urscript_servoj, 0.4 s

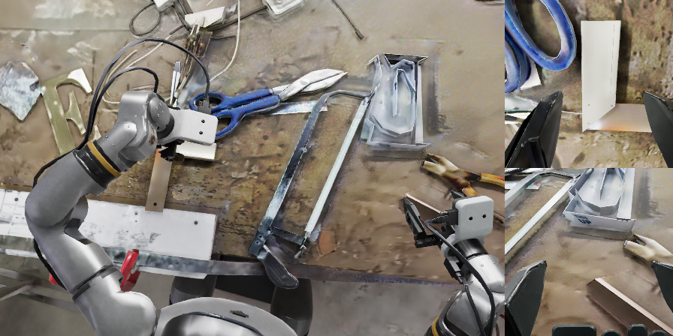R joints -13 -51 -31 -18 20 71 57, 300 -271 112, 72 34 -61, 40 -92 -5, 82. L joints -80 69 -69 2 -16 42 -80, 302 178 60, 2 -20 -98, -99 -13 1, 59. Camera 152 4 802, 18 5 -98, 25 -97 0
servoj([-0.2259, -0.8956, -0.5449, -0.3203, 0.3422, 1.2355, 1.0031]) # right
rq_move(0) # right
servoj([-1.3916, 1.2008, -1.2055, 0.0322, -0.2879, 0.7396, -1.3959]) # left
rq_move(72) # left

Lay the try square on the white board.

servoj([-1.3219, 1.2057, -1.2027, 0.0563, -0.2955, 0.6805, -1.3372]) # left
rq_move(100) # left
